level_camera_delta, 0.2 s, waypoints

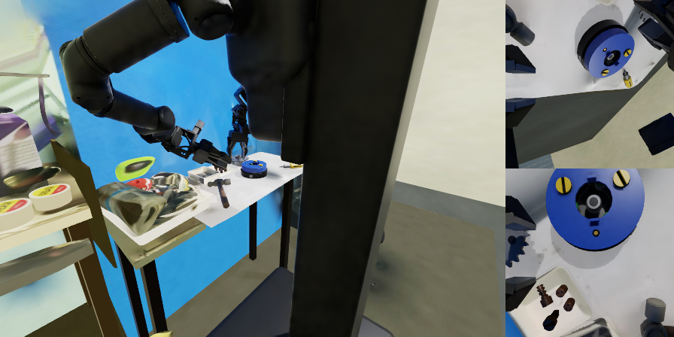R -76 325 1044, -9 100 -4, -94 -9 -32, 54. L -104 286 835, 85 50 17, 51 -71 -48, 29. Camera 393, 0 35 94, 100 0 0

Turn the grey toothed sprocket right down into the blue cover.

R497497529503484497501 L500500500500500500501
